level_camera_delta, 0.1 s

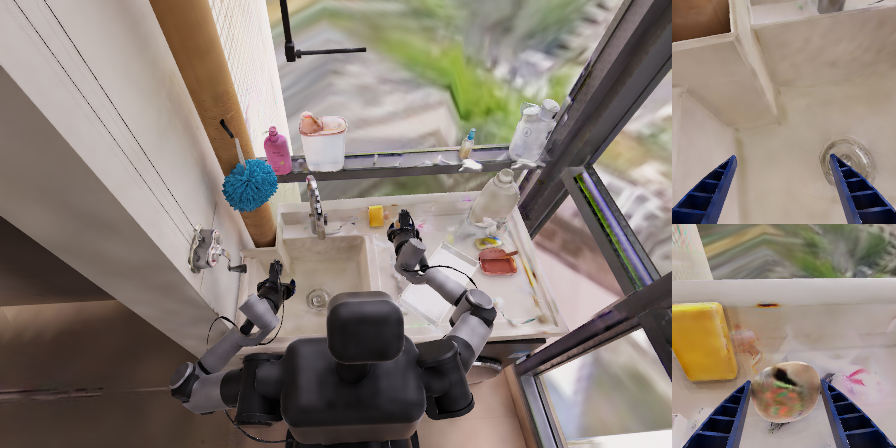R 233 1224 825, 5 51 86, 100 -6 -2, 55. L -243 1231 583, 8 68 73, 99 1 -11, 73. Camera 1293, -2 83 56, 100 3 0

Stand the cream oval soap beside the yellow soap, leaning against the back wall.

R504506532502502501459 L500500500500500500501
